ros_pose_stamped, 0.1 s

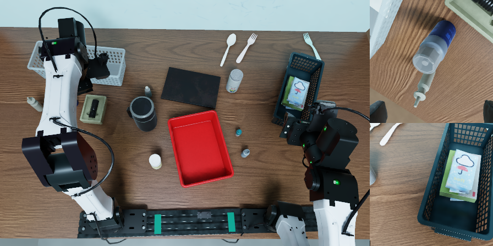R 269 -297 235, 83 -13 -54, -16 -99 -1, 83. L 401 373 200, 19 42 -89, -84 -39 -37, 64. Camera 4 45 891, 36 -2 -93, -1 -100 2
right_pose: {position: {x: 0.2694, y: -0.2969, z: 0.2350}, orientation: {x: 0.875, y: -0.072, z: 0.478, w: 0.035}}
right_gripper: {position: 0.0826}
left_pose: {position: {x: 0.4008, y: 0.3733, z: 0.1998}, orientation: {x: -0.833, y: 0.499, z: 0.027, w: 0.236}}
left_gripper: {position: 0.0642}

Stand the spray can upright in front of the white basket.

right_pose: {position: {x: 0.2693, y: -0.2967, z: 0.2350}, orientation: {x: 0.875, y: -0.072, z: 0.478, w: 0.034}}
right_gripper: {position: 0.0820}
left_pose: {position: {x: 0.3661, y: 0.3481, z: 0.2390}, orientation: {x: -0.914, y: 0.319, z: -0.126, w: 0.215}}
left_gripper: {position: 0.0645}
